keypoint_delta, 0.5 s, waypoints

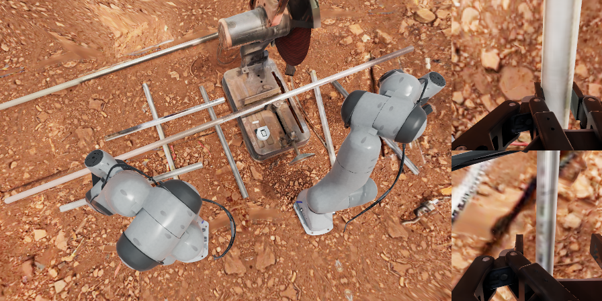R 795 1158 535, 0 100 0, -83 0 -55, 68. L -433 1158 184, 4 99 -13, -31 13 94, 28. Camera 1264, 0 96 30, 100 0 0

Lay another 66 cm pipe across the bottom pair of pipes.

R500500500504500503496500498 L677516609525490430508490485
